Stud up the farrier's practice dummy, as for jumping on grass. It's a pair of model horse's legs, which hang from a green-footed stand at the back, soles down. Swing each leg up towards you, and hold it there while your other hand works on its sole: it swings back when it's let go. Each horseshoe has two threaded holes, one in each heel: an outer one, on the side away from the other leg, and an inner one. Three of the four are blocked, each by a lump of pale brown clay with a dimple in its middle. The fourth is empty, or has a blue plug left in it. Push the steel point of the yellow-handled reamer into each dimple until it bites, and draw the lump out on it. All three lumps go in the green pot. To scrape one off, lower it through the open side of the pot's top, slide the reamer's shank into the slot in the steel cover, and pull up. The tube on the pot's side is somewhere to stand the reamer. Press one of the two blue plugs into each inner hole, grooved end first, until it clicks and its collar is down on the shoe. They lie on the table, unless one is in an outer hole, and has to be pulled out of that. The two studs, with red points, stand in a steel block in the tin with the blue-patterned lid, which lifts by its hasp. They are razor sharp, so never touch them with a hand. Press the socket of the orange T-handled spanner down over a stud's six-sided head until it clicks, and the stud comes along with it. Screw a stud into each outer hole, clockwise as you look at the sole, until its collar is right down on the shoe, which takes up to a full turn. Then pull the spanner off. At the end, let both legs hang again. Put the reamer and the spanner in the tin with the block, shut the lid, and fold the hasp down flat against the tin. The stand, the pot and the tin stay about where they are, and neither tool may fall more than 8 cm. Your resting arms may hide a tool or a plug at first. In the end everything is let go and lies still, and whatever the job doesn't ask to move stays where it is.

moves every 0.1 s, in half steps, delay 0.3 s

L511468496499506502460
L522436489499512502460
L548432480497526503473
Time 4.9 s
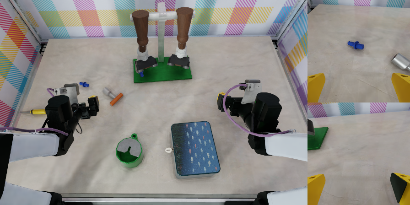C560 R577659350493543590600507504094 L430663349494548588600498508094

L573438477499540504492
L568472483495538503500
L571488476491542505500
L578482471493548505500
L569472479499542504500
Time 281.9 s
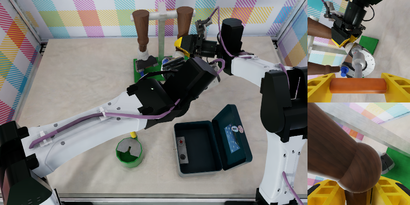C560 R521632385406513531526588539029 L523617340521554581540571442064

L482466475
L482466475502498494500
L483464476502498494500
L483464476502498494500
L483464476504498493500
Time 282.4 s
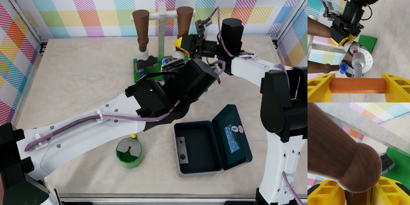C560 R521632385406513531526588539029 L523617338521556581539571441064

L485462477504498493500
L485462477504498493500
L485462477504498493500
L485462477504498493500
L485462477504498493500
L485466480505498494500
L489478488
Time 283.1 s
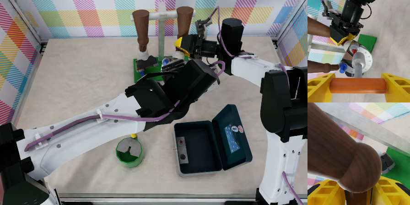C560 R521632385406513531525589539029 L523617338520556580538571441064

L494498495
L497510500
L498512499
L498512499
L498512499
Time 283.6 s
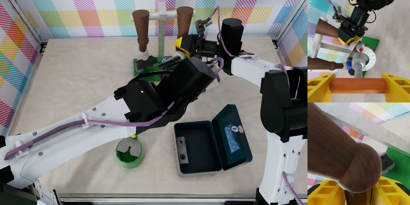C560 R521632385406513531525589539029 L521610335522553582542571443064

L500512500
L500510500
L500510500
L500510500
L500510500
L500510500
L500508500
L500506500
L503504500
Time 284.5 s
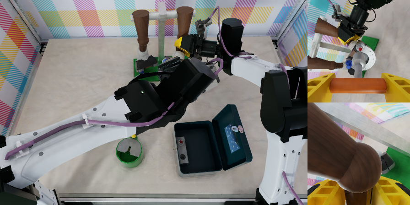C560 R521632385406513531525589539029 L521611335522553582542571443064

L503504500
L501504483493498499490
L502502466485498496490
L509516458472496490490
L516522461464494484490
L522528464457490477490
L527548460450490479490
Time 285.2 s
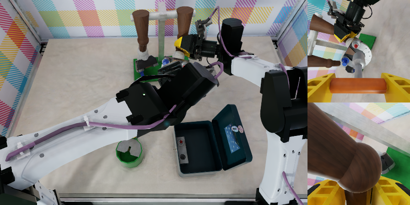C560 R521632385406513531525589539029 L520613332520557580542569441063

L527566455444488483490
L525576451440488487490
L519570446440486487490
L517562444440484487490
L513556440441480490490
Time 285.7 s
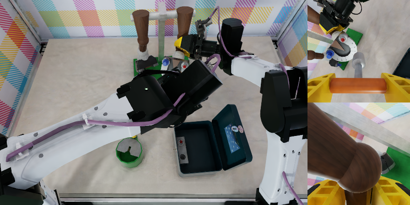C560 R521632385406513531525589539029 L522616326523570568555548432063

L511554439441478493490
L507552438441476496490
L502552434440476497490
L499548432440474500490
L497546431442472502490
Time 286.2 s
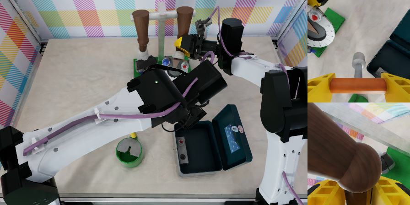C560 R521632385406513531525589539029 L523623318522585548567522430063

L494542431442470504490
L493540430442470507490
L496546442450476511490
L498552455460484514490
L499552466467492515490
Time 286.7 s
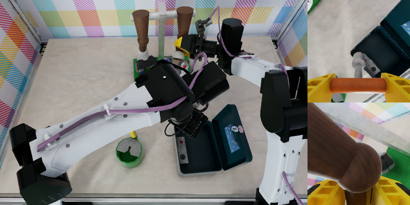C560 R521632385406513531525589539029 L522627309518595527580502440063

L503548474474496513490
L504540480478498511490
L504536483482500509490
L504538483484502510490
L504538485483502512490
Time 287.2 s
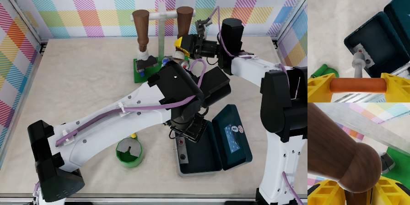C560 R521632385406513531525589538029 L522633305512598514586497448063

L504542485483502512490
L503538484484502510490
L501530483485502509490
L501524483485502506490
L501524483485502506490
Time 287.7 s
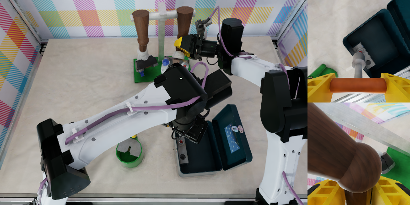C560 R521632385406513531525589538029 L522636305509599513586499449063

L501524483485502506490
L501524483486502507490
L501524483486502507490
L501524483486504507490
L500524484486504507490
L500524484486504507490
L500524484486504507490
L500524484486504507490
L500524484486504507490
L499522486486502507490
L499512489491502505490
L498502493493502502490
L498496496
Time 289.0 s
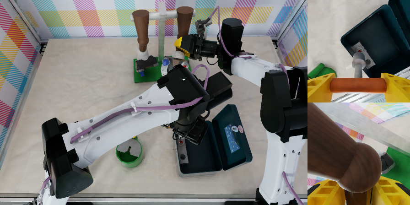C560 R521632385406513531525589538029 L523638304507599509586498449063

L500496497
hold
hold
hold
hold
